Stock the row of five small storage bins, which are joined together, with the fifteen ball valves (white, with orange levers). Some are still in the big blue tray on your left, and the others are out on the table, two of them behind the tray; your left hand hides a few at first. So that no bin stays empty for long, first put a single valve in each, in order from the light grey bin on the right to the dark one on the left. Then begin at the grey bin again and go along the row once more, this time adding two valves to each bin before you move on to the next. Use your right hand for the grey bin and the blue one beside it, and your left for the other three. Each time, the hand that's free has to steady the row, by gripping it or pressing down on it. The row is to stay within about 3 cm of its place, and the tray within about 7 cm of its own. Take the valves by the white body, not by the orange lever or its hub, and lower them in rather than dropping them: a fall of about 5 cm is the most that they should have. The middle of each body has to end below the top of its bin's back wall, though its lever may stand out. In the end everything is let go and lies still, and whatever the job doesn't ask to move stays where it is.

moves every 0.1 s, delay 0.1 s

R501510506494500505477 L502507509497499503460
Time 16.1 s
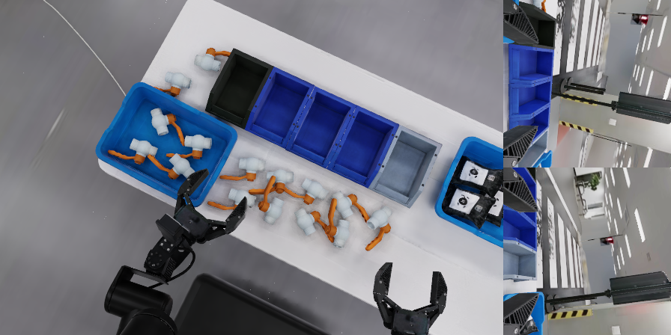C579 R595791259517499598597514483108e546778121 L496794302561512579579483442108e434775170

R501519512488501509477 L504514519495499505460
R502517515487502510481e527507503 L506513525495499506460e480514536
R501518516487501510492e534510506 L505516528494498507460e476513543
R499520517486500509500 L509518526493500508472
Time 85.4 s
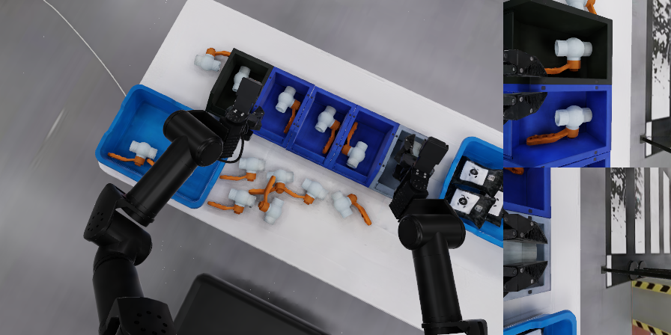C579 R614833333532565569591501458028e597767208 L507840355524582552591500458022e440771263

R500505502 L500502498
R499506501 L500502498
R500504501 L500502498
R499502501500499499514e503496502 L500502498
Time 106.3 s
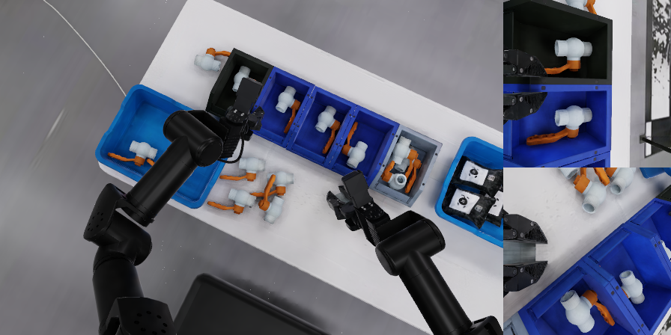C579 R562845301477585547589499545028e607764202 L507840356524582552591500458022e440771263

R512447520506518500490e490511498 L500501498
R512447521506518500490e484514501 L500501498
R511446521508519502490 L500502498
R513446521509519502490 L500502498
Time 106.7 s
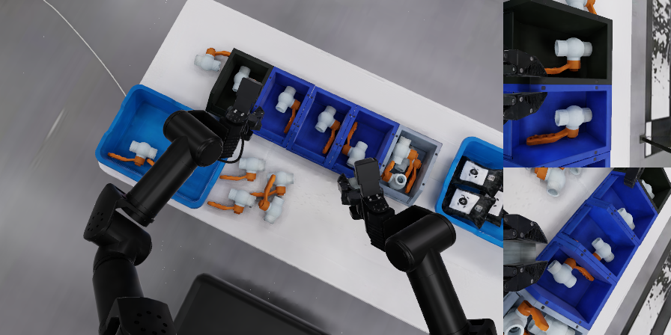C579 R568824309492581558598495521028e603767202 L507840356524582552591500458022e440771263

R507470511505511502490 L500501499
R501490504501503501490 L500501499
Re503497500 L499502498
Re504497500 L499502498
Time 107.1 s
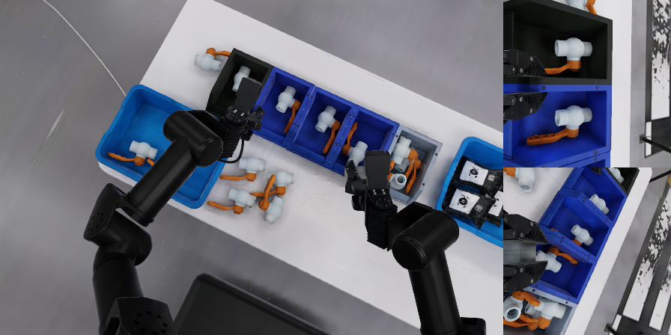C579 R570814313499578563600495507028e599770203 L507840356524582552591500458022e440771263

R503499500 L500501498
R502500500 L500501498
L500502498
L500502498
L500501498
L500501499
L500502498
L499502498
L500501498
L500501498
L500502498
L500502498
L500501498
L500501498
L500502498
L500502498
L500501498
L500501498
L500502498
L500502498
L500501498
R507496513504506501490 L500502499
R514493526507513501490 L500503499
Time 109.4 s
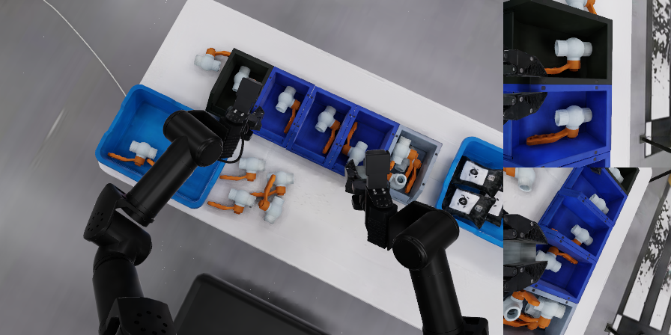C579 R571813314500577564600495506028e600769203 L507840356524582552591500458022e440771263

R515498530508516502490 L500502498
R513502531509515503490 L499502498
R514510529509514503490 L499502498
R513513528509514503490 L500502498
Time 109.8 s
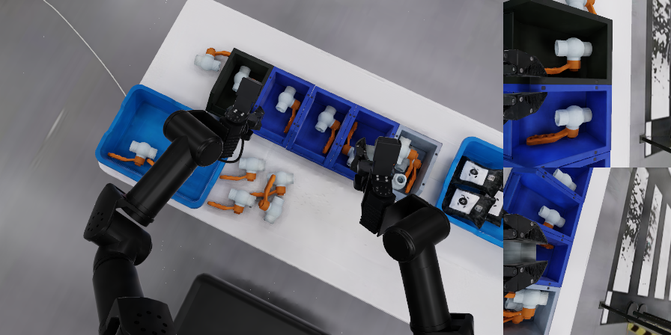C579 R578811328513568572599499483028e594771205 L507840356525582552591500458022e440771263

R510520526509514504490e485504505 L500502498
R509522525510513504490e484503507 L499502498
R510526523510511503490 L499502498
R507528520509509503490 L500502498
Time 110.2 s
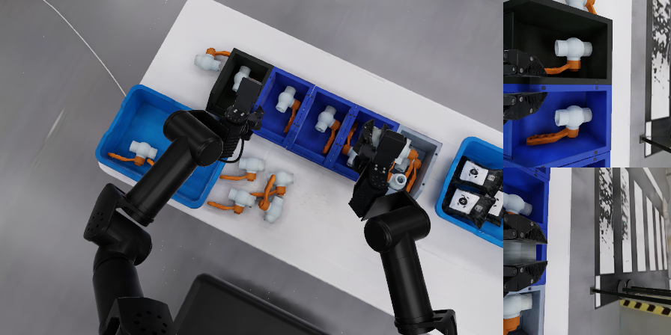C579 R584817340525556579593508464028e588773208 L507840356525582552591500458022e440771263

R504523509504505502490 L500502498
R501521504 L499502498
R502519505e498492510 L499502498
R500518504e499491511 L500502498
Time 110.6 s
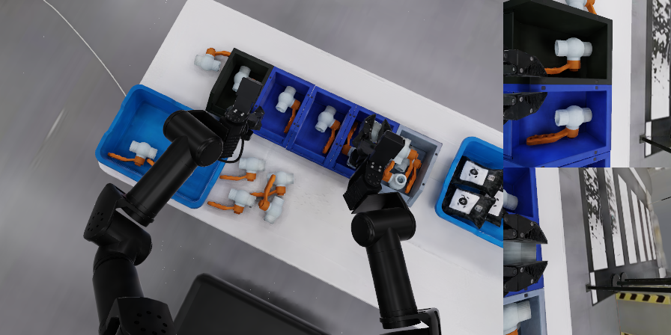C579 R586825344529552580590514459028e581774210 L507840356525582552591500458022e440771263

R502514503 L500502498
R500512501 L499502498
R496511500 L499502498
R497509500 L500502498
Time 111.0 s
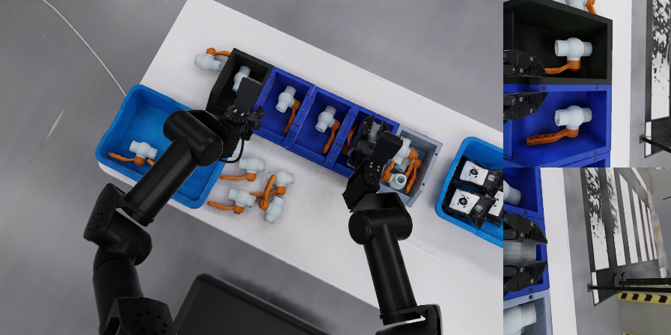C579 R586830345529552580590513459028e580772213 L507840356525582552591500458022e440771263

R497509500 L500502498
R498508500e500495505 L499502498
R498508500e500494506 L499502498
R500505500 L500502498
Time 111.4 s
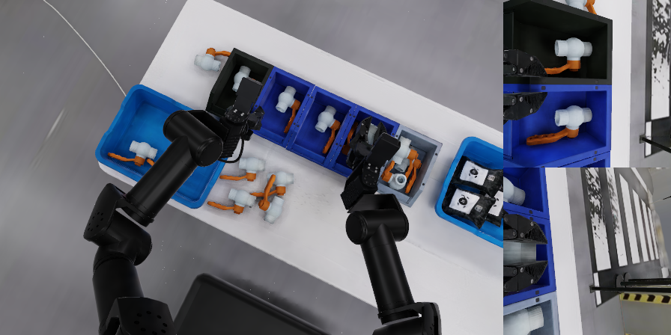C579 R586834345529552580590514459028e579771214 L507840356525582552591500458022e440771263

R499504500499500499514 L500502498
R497502501500500500510 L499502498
R497501501500500500508 L499502498
R499503499 L500502498
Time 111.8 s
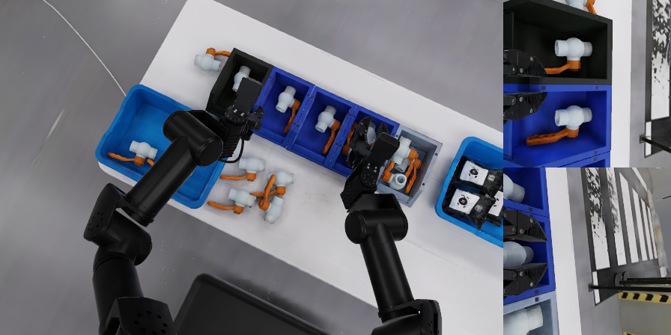C579 R586834345530552580590513458036e579770215 L507840356525582552591500458022e440771263

R498502499 L500502498
R498502499 L499502498
R498502499 L499502498
R498502499 L500502498
R498502499 L500502498
R498502499 L499502498
R499501500 L499502498
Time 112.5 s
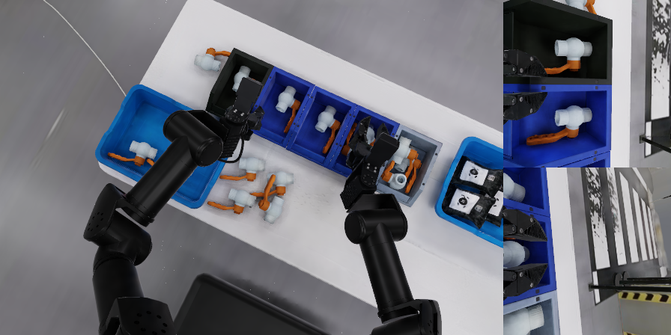C579 R586835345530552580590513458036e579770215 L507840356525582552591500458022e440771263

R499501500 L500502498
L500502498
L499502498
R498489498498497499500 L499502498
R497478496496495497500 L500502498
R490473492493492495500 L500502498
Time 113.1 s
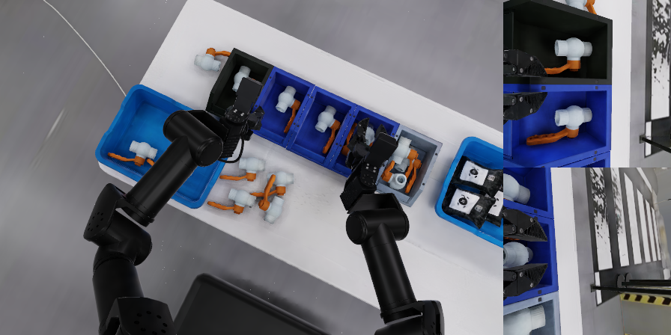C579 R585833344529554579591510460036e581770214 L507840356525582552591500458022e440771263

R479477488490488494500 L499502498
R474485486490486493514 L499502498
R475492485491486493514 L500502498
R472499483490486493510 L500502498
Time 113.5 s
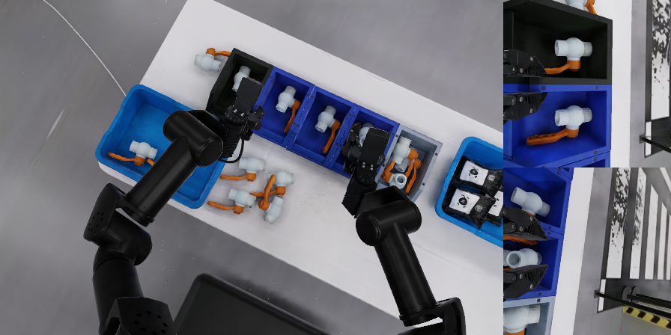C579 R577827338521563574597497475043e590767213 L507840356525582552591500458022e440771263

R474501483490486493500e511486506 L499502498
R473501484491485494500e510485507 L499502498
R476501484491484493500 L500502498
R473502483492484494500 L500502498
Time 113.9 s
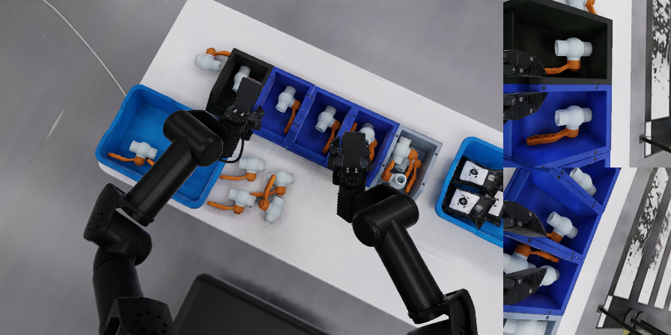C579 R566828330512572568599485497049e594763215 L507840356525582552591500458022e440771263

R473501483492484495500 L499502498
R473502482492483495500 L499502498
R474501484493483495500 L500502498
R472502484494482496500 L500502498
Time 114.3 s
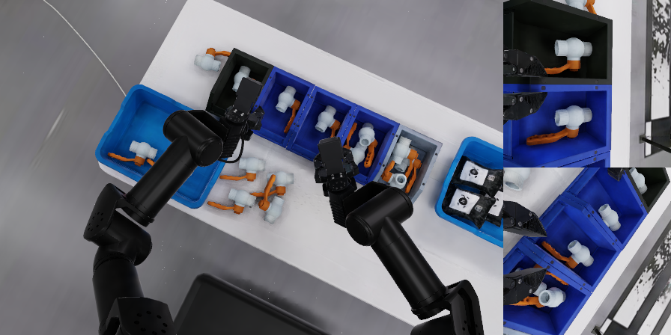C579 R555830322503580561595479523049e595758218 L507840356525582552591500458022e440771263

R472502483494482496500 L499502498
R473502483494483496500 L499502498
R471501483495482497500 L500502498
R473502483496482498500 L500502498
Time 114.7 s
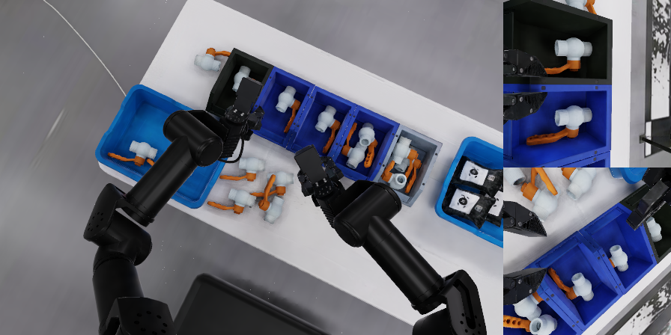C579 R544832315492585552585478548049e594753221 L507840356525582552591500458022e440771263

R473503482496481498500 L499502498
R473503482496481498500 L499502498
R472502483497481498500 L500502498
R473502483498481498500 L500502498
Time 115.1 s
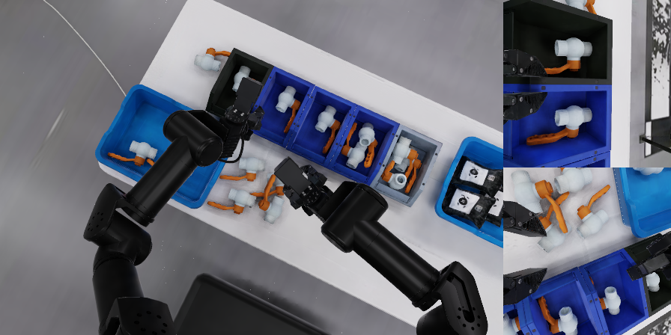C579 R533833307481588543568480570049e594748224 L507840356525582552591500458022e440771263

R472502482498481499500 L499502498
R473503482498481500500 L499502498
R474503483499482500500 L500502498
R485502489499489500500 L500502498
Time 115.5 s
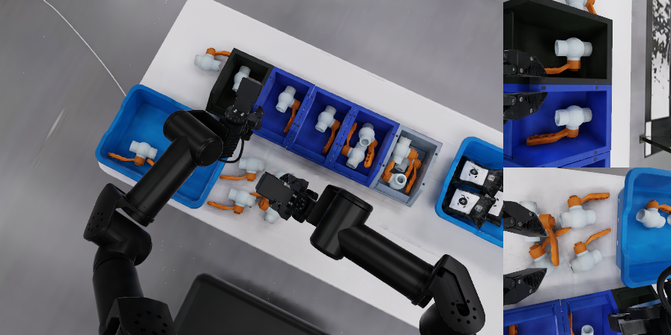C579 R521834300471589534546482587049e593744227 L507840356525582552591500458022e440771263

R486501491499491501500e499503499 L499502498
R486501492500490501500e499504499 L499502498
R484501490500491502500 L500502498
R489501492500493501500 L500502498
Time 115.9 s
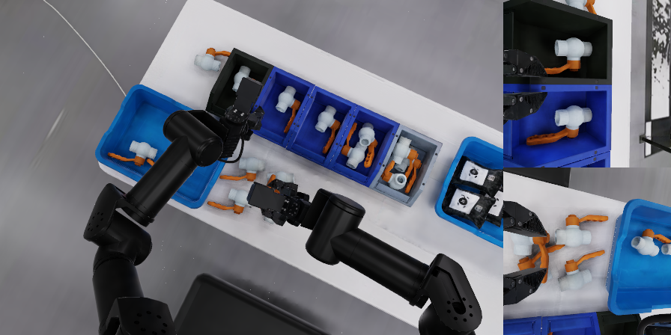C579 R516835296466589529535483592049e592744227 L507840356525582552591500458022e440771263

R491500493500494500500 L499502498
R491500495500494500500 L499502498
R493500496500495501500 L500502498
R495500497500496501500e501506497 L500502498
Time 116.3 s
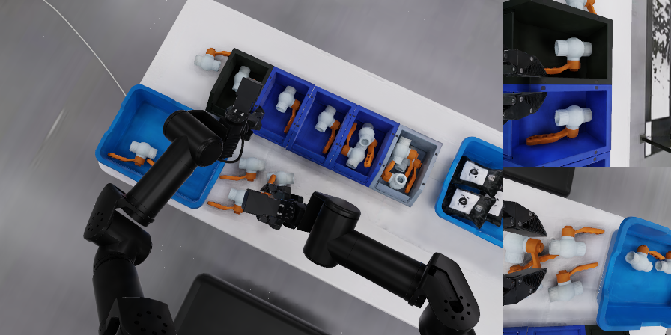C579 R512836293463589526525483595049e592744228 L507840356525582552591500458022e440771263

R495501497500497500500e500507497 L499502498
R492500495500497501500 L499502498
R493499496500497501500 L500502498
R497500498 L500502498
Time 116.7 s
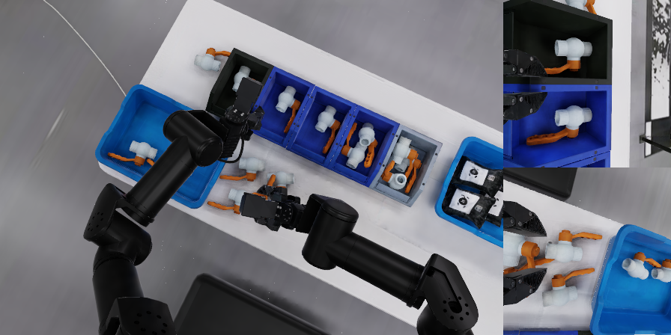C579 R510836291461589524521483596049e592745227 L507840356525582552591500458022e440771263

L499502498
L499502498
L500502498
L500502498
L499502498
L499502498
L500502498
L500502498
L499502498
L499502498
L500502498
L500502498
L499502498
L499502498
L500502498
L500502498
L499502498
L499502498
L500502498
L500502498
L499502498
L499502498
L500502498
L500502498
R496513503500499500500 L499502498
R493527507 L499502498
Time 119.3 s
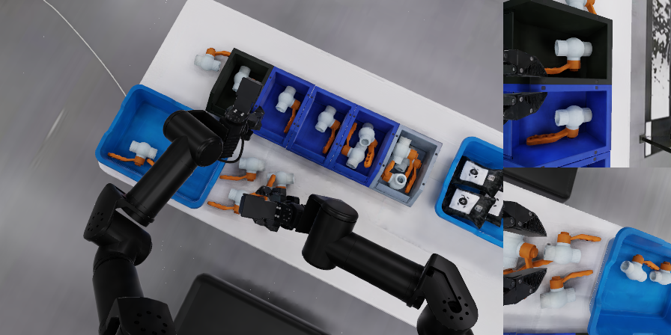C579 R509836292460589524519483597049e591746227 L507840356525582552591500458022e440771263

R494533505 L500502498
R496530504 L500502498
R497522503e489519494 L499502498
R498518502e491518493 L499502498
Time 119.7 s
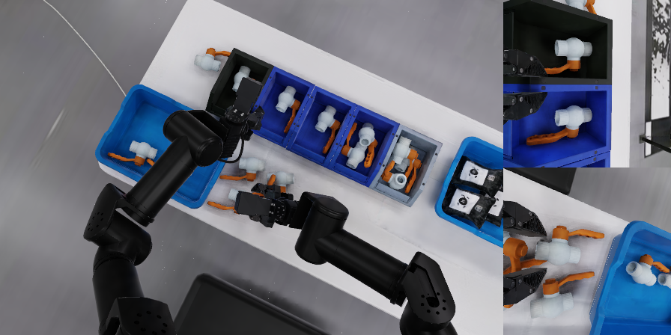C579 R507847295460589524518482597049e585751227 L507840356525582552591500458022e440771263

R497509500500501502460 L500502498
R498502500500500501460 L500502498
R500500500500500500460 L499502498
R500501499500501500473 L499502498
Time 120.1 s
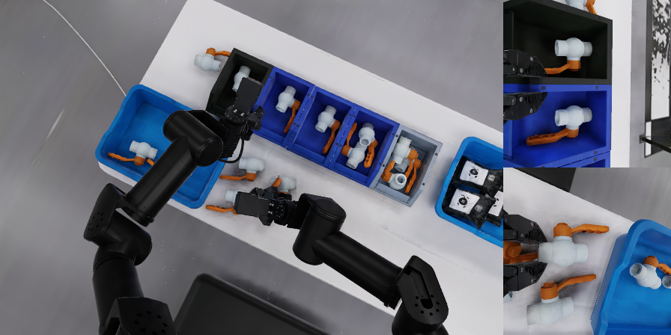C579 R506851295460588524518483597028e583755226 L507840356525582552591500458022e440771263

R500500500500501500473 L500502498
R499500499500500500473 L500502498
R496499488 L499502498
R492499476 L499502498
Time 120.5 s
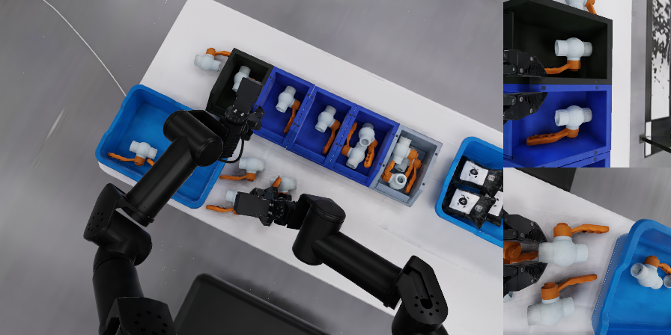C579 R506851294460589524519482597028e583755226 L507840356525582552591500458022e440771263

R488497468 L500502498
R487495467 L500502498
R495479479499501501490e514504491 L499502498
R503465491499503501490e517497494 L499502498
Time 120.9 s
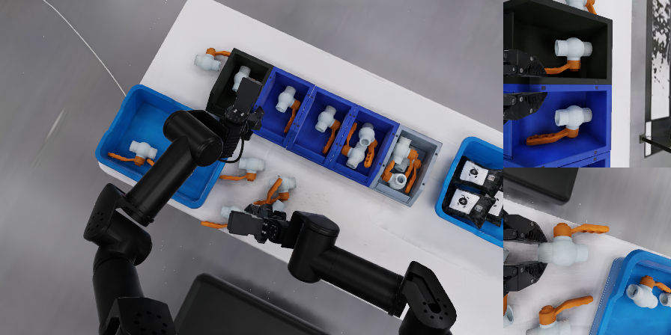C579 R503849283461589523518483597028e587756223 L507840356525582552591500458022e440771263

R508468503499510502490 L500502498
R508481506497515502490 L500502498
R510489506496518501490 L499502498
R509489506496519501490 L499502498
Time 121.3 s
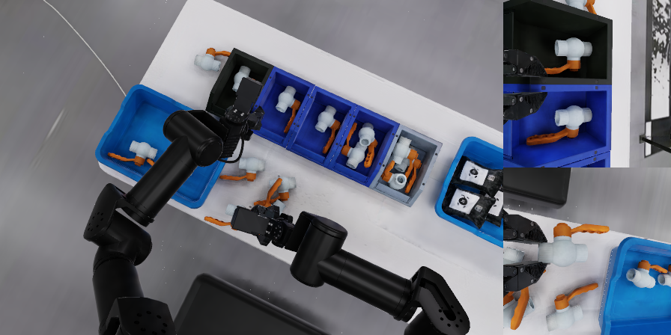C579 R507840283465590526534486593028e590758221 L507840356525582552591500458022e440771263

R507488506496519503490 L500502498
R508489506497518503490 L500502498
R511490506497518502490 L499502498
R509490505497519503490 L499502498
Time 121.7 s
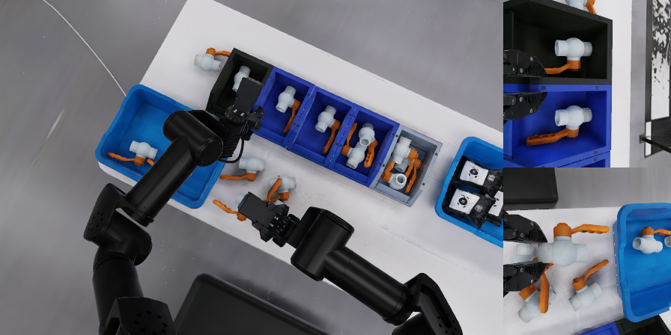C579 R512836285471591531558491581028e586764217 L507840356525582552591500458022e440771263

R509490506497519504490 L500502498
R509491504497519504490e485515491 L500502498
R510491505498519503490e484514491 L499502498
R514492507498520503490 L499502498
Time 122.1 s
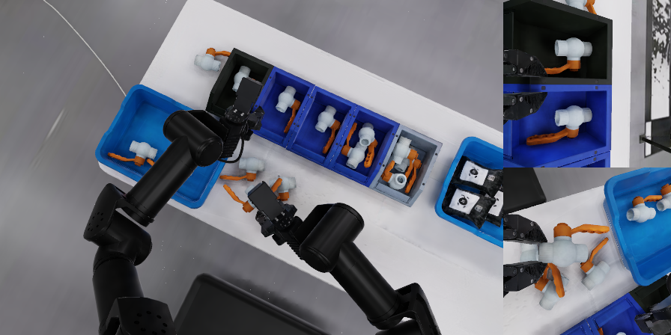C579 R516832287477591535577495563028e580772213 L507840356525582552591500458022e440771263

R510492505498519504490 L500502498
R512493505498519503490 L500502498
R511492506498520503490e503501498 L499502498
R509491507498522502490e504499500 L499502498
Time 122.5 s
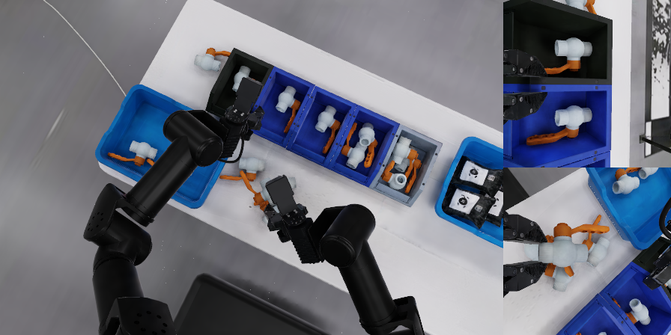C579 R521828289481590539591501542028e575777208 L507840356525582552591500458022e440771263

R515494507499522501490 L500502498
R515495504500519503490 L500502498
R506496501500510503490e503504494 L499502498
R501497501500503501490e506498500 L499502498
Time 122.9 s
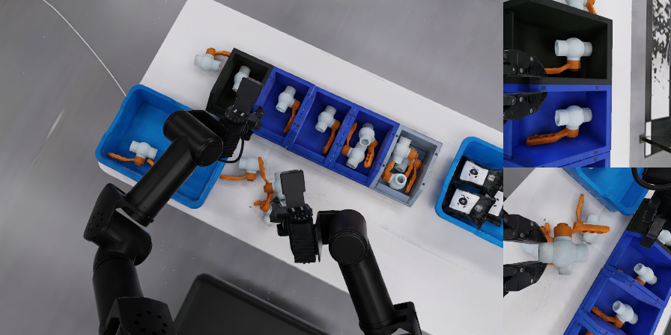C579 R525826292490590542599504516028e575778207 L507840356525582552591500458022e440771263

R502499501 L500502498
L500502498
L499502498
L499502498
